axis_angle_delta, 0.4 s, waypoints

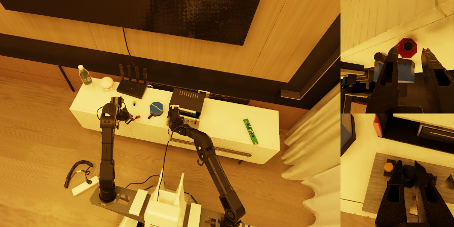R 498 81 68, 74 15 -65, 20 -98 0, 10. L 441 355 32, 39 -39 -83, 70 71 -1, 22. Camera -202 -51 1320, 49 12 -86, 24 -97 1

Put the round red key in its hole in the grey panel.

right position: 0.1 -0.2 -0.3; rotation: -0.69 0.72 0.06 0.8; gripper: 0.0
left position: 0.6 -0.6 -1.1; rotation: 0.04 -0.55 -0.84 0.7; gripper: 2.3
